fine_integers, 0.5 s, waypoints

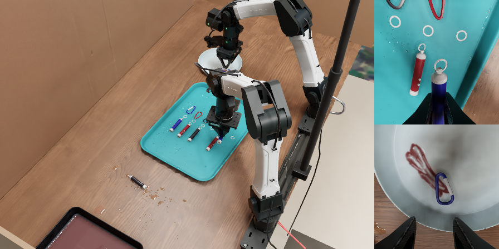R 388 -320 60, -3 0 -100, -7 -100 0, 37. L 245 31 73, 0 -1 -100, -99 -15 0, 12. Camera -74 849 1120, 32 -57 -76, -87 -49 0
38841,-31958,5966,-31354,1118,406,3739,24503,3126,7295,23817,-20381,175,1171

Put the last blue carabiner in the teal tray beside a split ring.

39911,-32823,5438,-31435,-1019,-2,3836,23940,3314,5653,22014,-22381,88,494
